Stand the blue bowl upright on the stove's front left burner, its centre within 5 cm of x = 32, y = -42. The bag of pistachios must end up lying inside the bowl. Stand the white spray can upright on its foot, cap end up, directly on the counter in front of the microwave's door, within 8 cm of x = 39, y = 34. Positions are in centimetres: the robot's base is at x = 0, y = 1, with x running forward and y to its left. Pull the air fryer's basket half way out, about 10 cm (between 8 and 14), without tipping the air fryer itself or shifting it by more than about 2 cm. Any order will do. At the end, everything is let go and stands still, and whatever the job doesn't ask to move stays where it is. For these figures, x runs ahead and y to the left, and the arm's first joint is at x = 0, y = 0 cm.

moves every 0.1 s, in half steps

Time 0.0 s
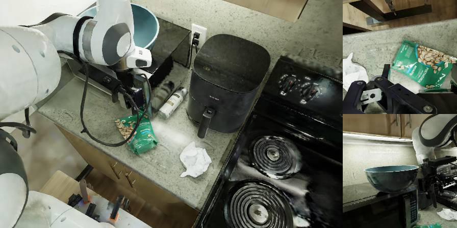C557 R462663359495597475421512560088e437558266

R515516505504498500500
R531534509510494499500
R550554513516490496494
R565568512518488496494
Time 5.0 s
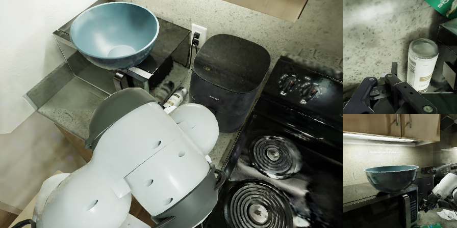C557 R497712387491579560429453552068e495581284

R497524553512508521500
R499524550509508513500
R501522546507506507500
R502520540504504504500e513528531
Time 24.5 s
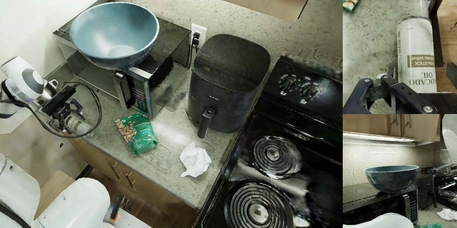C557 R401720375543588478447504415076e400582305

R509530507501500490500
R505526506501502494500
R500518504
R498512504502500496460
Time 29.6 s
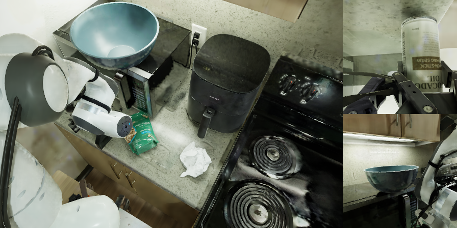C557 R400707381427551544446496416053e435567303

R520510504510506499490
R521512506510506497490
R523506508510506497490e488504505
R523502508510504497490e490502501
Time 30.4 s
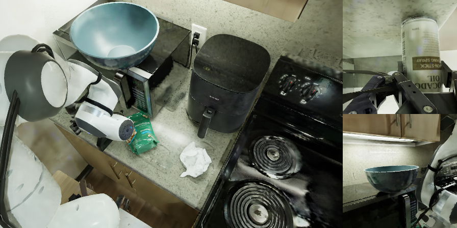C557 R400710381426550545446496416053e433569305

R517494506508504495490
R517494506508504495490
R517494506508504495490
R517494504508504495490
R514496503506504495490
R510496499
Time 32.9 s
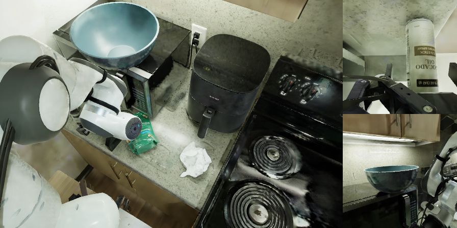C557 R413702378432557546445502417081e440563292

R514368456495506474500
R496358460495506470500
R498364456492506463500
R506356459487510453500
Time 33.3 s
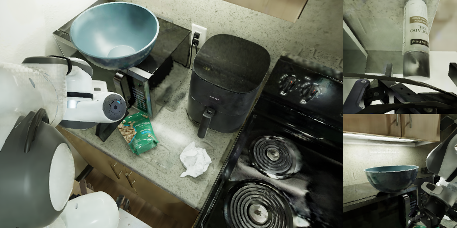C557 R413683374443570543445507417081e448558265

R511338467489512451500e486528278
R525328471487518447492e440542281
R538366474492518457492e432538324
R550364473487522451494e405546339
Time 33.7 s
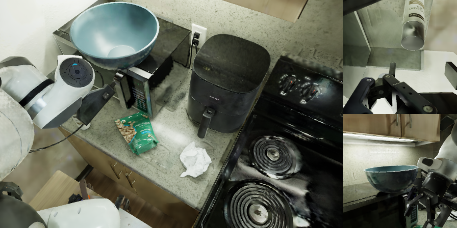C557 R411662373458581540446513417073e446561243

R555362470483524449495
R556354478481524450495
R555348484481524452489
R551348491479524452494
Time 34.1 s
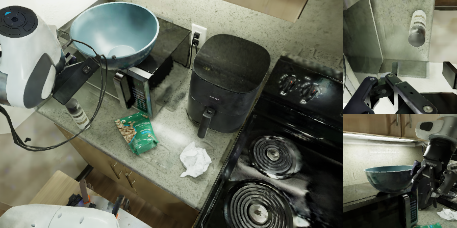C557 R417640369482592535443519420065e433566229

R552350501479524450489
R552352513479524450494
R551392543482520458491
R547432564487514469500
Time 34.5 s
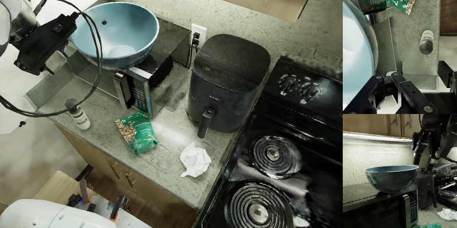C557 R422619370506595529442527423053e426566231

R542470576488510479500
R537490573488508485500
R530494557491508487500
R523494548493506489500
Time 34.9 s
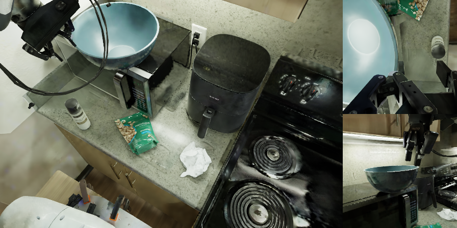C557 R426617378512596525443528423051e426562242

R520492538495506490500
R517492532497506492500
R517494528497506492500
R519494526497506492500
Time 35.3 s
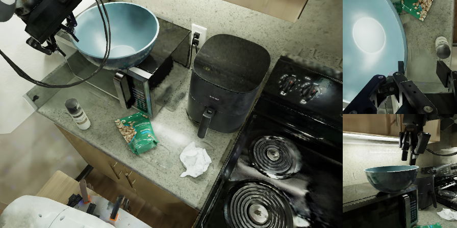C557 R428617382513596525443528422051e426561246

R519496526497506492500
R519496526497506492500
R516496522497506492500
R514496517497506492500
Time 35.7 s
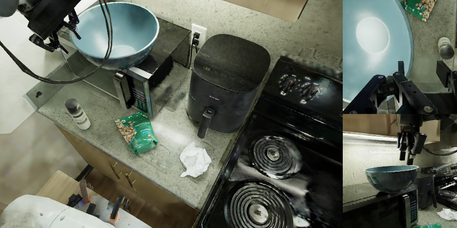C557 R429616385514596524444528422051e427560249

R511496511497506494500
R511496509497506494500
R513496507499506494500
R513496507499506494500
R513498507499506494500
R513498507499506494500
R513498507499506494500
R513498507499506494500
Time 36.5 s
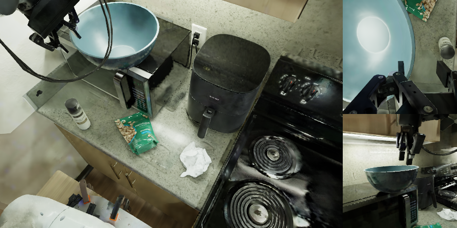C557 R429616386515596524444528422051e427560250

R513498507499506494500
R509498505498504496500
R506498503
R502498502
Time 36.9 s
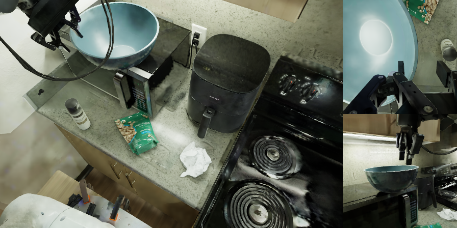C557 R430616386517596523443529423051e426560251

hold
hold
hold
hold
R506516501
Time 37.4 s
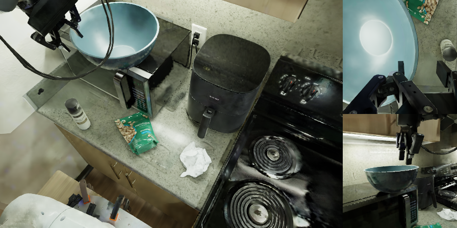C557 R430616386517596523443529423051e426560251

R513534505
R517550506
R519562510
R515564513
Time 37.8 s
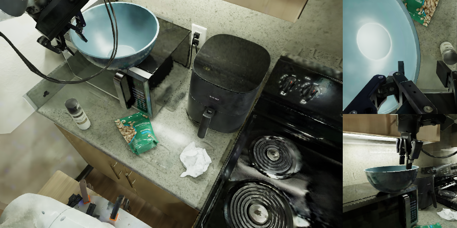C557 R432622387517596521442527423051e427560253

R513562513
R511552511506500499500
R509544509506500497500
R507534505506500497500
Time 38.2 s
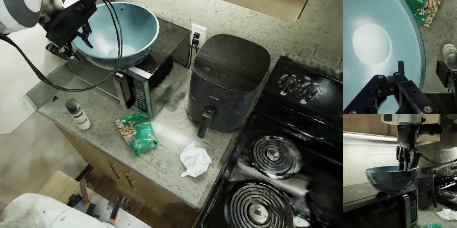C557 R433629389517596521442527423051e428559255

R504528504506500499500
R504520504506498499500
R504516502506498499500
R504512502506498499460
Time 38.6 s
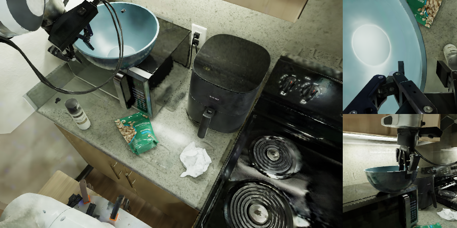C557 R433630389517596521442527423051e428559255

R502510502506498499460
R502508500506498499460
R502508500506498499461
R504510500506500499471
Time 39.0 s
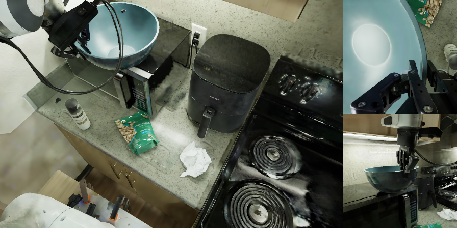C557 R433630389517596521442527423015e428559255

R504510500504500500481
R504510500504500500490
R502508500504498500494
R502508500504498500494
R502508500504498500494
R502508500
R502508500
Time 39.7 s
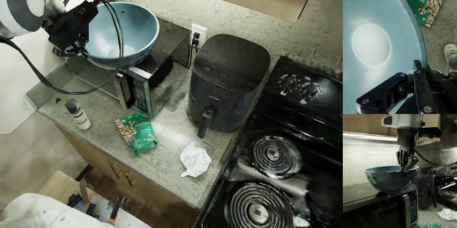C557 R433631389517596521442527423006e428559255

R502508500
R504508498
R504506496
R503506494
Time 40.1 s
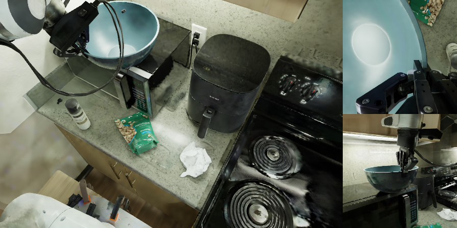C557 R434631390517596523442529423006e427559255

R501506494
R501504494
R501504494
R501504494
R501484488
R500466482
R503446470
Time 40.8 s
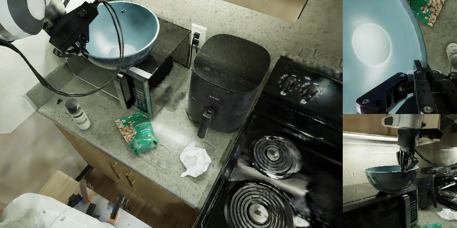C557 R434631389518596523442529424006e427559254

R506426459
R505432465
R498444476
R493460487
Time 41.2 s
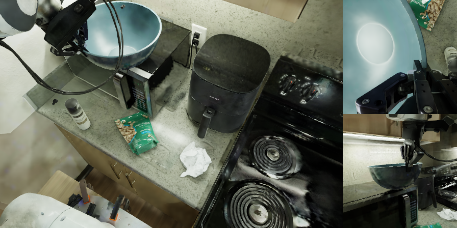C557 R435625385520595523442530424006e426560250

R491470493
R492474497
R492476497
R492476499
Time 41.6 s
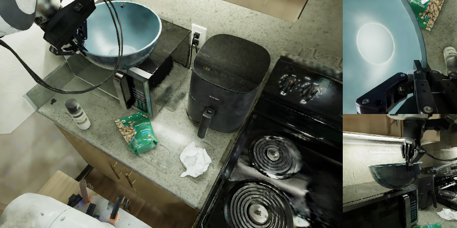C557 R436624385519595523442530424006e426560250

R492478499
R490480497
R490480499
R492480499
R492480499
R492480499
R492480499
R492480499
R494482499
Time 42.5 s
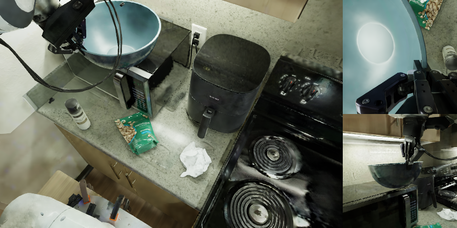C557 R435623385518596523443529423006e426560249

R496488498
R498496500
hold
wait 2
R514498478500506500494
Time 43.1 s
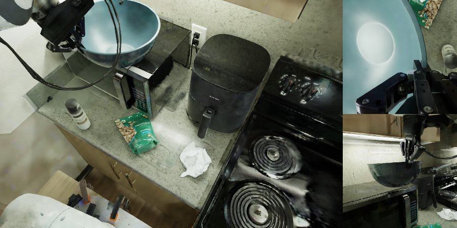C557 R435622385517596523443529423006e426560249

R528494457500510500494
R544492435502516500494
R552492420504518498494
R557494410504520498494
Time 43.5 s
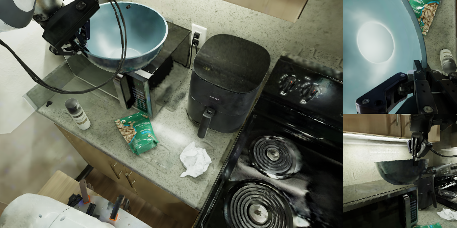C557 R440619377518596521438528427006e425562244

R543500427504516496494
R545506429504518498494
R551510429504522498494
R563512423504526498494
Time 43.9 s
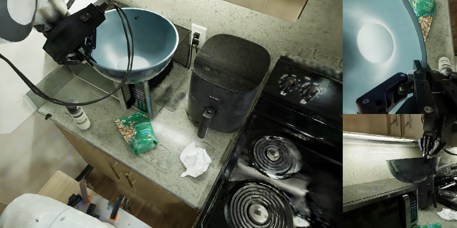C557 R447618367520596520433528432006e423565235

R556512438504524498494
R562516439504526496494
R568520439504530496494
R578524434503534494494
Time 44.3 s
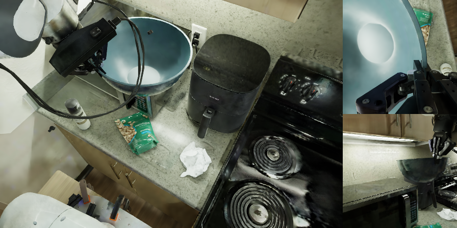C557 R455619359521596518426527439006e420568229

R567522445501528494494
R573522444501530492494
R577524444501532492494
R586528439501536492494
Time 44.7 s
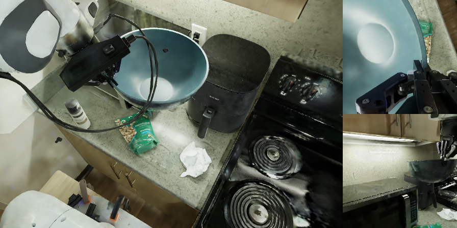C557 R464622352522596515419527448006e417571226

R573524450501530492494e480518482
R575526448501530492494e480516484
R577528448501532492494
R585532443501536492494
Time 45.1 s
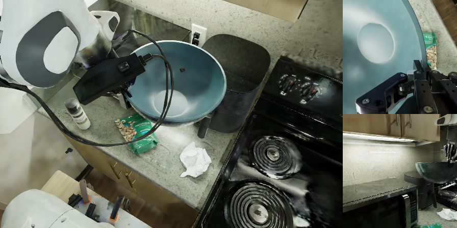C557 R473625345524596512413527459006e415573225

R572526453501530492494
R574530452501530490494
R578532454501532490494
R587536449503534490494
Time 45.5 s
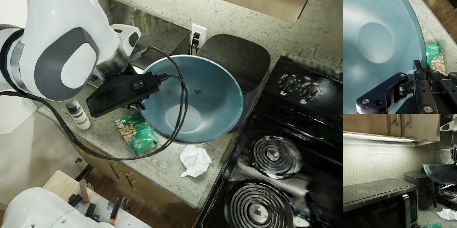C557 R482629337525597507408526471006e413573225

R574532460503528490494
R574536460503528490494
R576538460503530490494
R584544455503532490494
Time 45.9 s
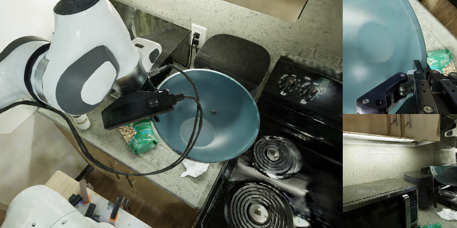C557 R492634331526597504405526483006e410573227

R573536463501528490494
R575542464501528490494
R577546466501530490494
R585552461499532490494
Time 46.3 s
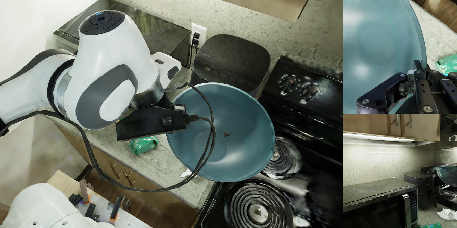C557 R501639326527596502404527495006e409573230

R571546469499526492494
R573548467499526492494
R577550466499528492494
R585554461499532492494
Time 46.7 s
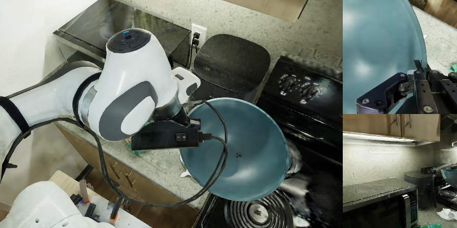C557 R510645320527596498404527507006e409570235

R569546467497526492494
R571548467497526492494
R573550467497528492494e535472547
R581556462497530492494e541468552
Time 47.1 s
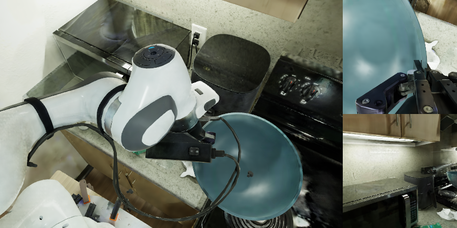C557 R519651315527596494406528519006e412566242

R567546469497524494494
R567550467497524494494
R571550467497526494494
R575548464497526492494
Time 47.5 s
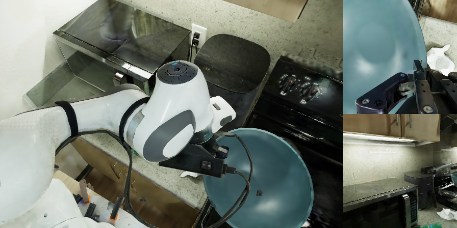C557 R527658310526596491409528530006e418563248

R577556464497526494494
R577564466497526494494
R564554475497520494494
R555564482497516494494
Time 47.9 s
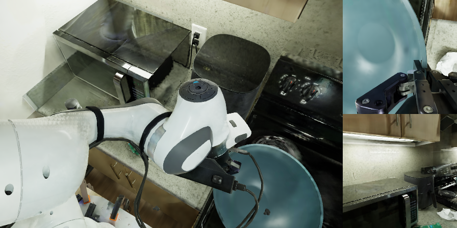C557 R536666305525596488412528539006e425560254

R545566489497512494494
R535554492497508494494
R526554495498506496494
R520548498500504496494
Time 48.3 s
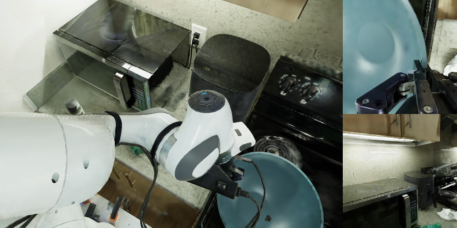C557 R539674304525596487414528542006e432558259

R518544498
R514534497
R512532495499502494494
R510528495499502494494
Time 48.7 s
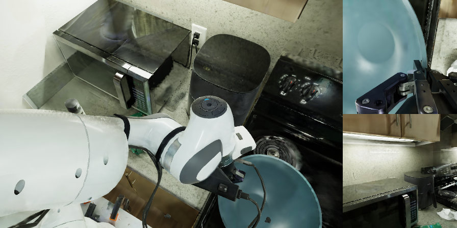C557 R541679303525596487414528543006e436558261

R508528497
R506528497
R504524498
R502524496
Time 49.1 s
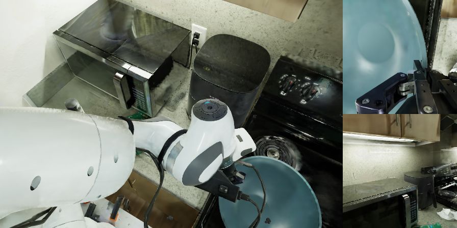C557 R542681303525596486414528543006e439558263

R502526496
R502522496
R500520496
R496518496
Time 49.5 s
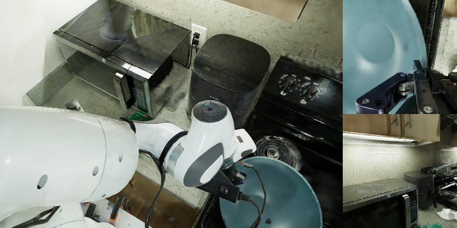C557 R543682303526596486414529543006e440558263

R496518496
R494516497
R494514497
R494514497
R494514497
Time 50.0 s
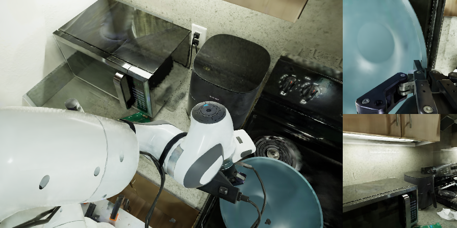C557 R543683303527595487415530543006e440558263

R494514497
R494512499
R494510499
R496506500
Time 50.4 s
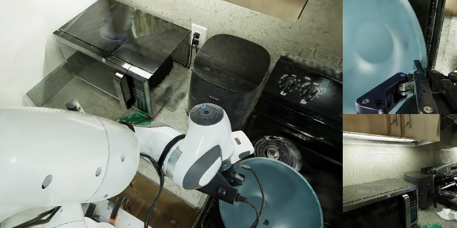C557 R542684303527595487415530543006e440558264

R496504498
R496504498
R496504498
R496504498
R496504498
R496502498
R498502498
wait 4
R498502500500500500539
R498502500500500500539
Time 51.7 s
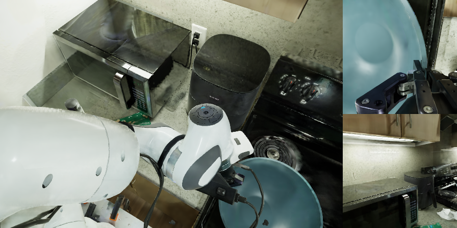C557 R542684303527595486415530543011e440558264

R498502500500500500538
R500498502500500500528
R502496504500498500519
R502494504500498500510
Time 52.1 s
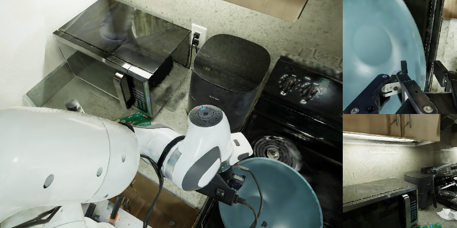C557 R542685302527595486415530544044e440558264

R502494504
R502494504
R502494504
R502494504
R502494504
R502494504
R502494504
R502494504
R502496504
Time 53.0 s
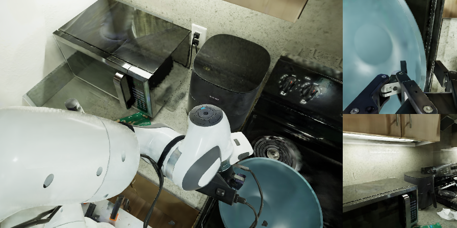C557 R542685303527595486415530543045e440558264

R500496502
hold
R492476505
R485452508
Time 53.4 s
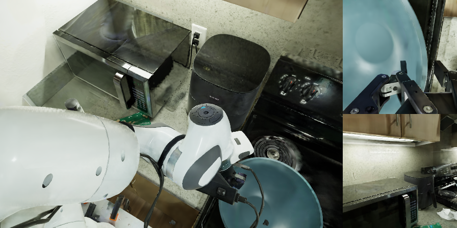C557 R542683303527595486415531543045e439558263

R458424524500496502500
R434402541498492504500
R417424555499484506510
R409452559501480508510
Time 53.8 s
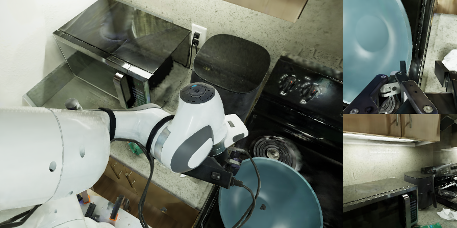C557 R536672310527595488413530538051e430558258

R409484557501478510508
R427504537499484510500
R427512535499484510507
R426512540499482510507
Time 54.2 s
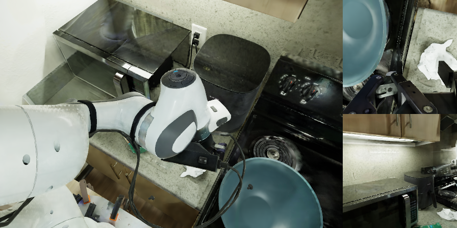C557 R526671319526596490409528529059e427559255

R416512549499480510506
R429508537499484508500
R428508539499482508507
R426508542501482510507
